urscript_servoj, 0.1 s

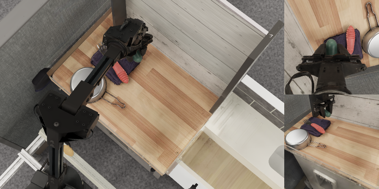R joints 15 23 1 2 65 -58, 362 92 65, 1 0 -100, -95 32 -1, 23. Camera 100 -168 1037, 19 17 -97, 66 -75 0
servoj([0.2598, 0.4053, 0.0135, 0.0313, 1.1405, -1.0105])
rq_move(141)

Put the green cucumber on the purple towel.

servoj([0.3075, 0.4654, 0.0247, 0.0365, 1.0793, -1.0574])
rq_move(195)
